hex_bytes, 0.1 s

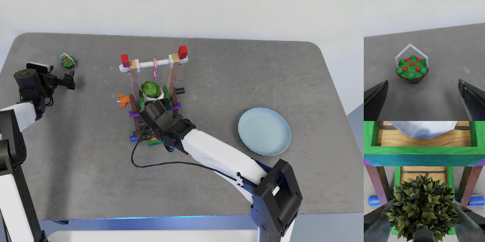R -16 734 382, -15 82 55, 97 1 25, 57. L -388 782 622, 18 35 92, 98 0 -19, 80. Camera 842, 7 88 48, 100 -8 0

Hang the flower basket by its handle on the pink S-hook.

8037FD804800800800CFB8047E18347F37F27F60B4
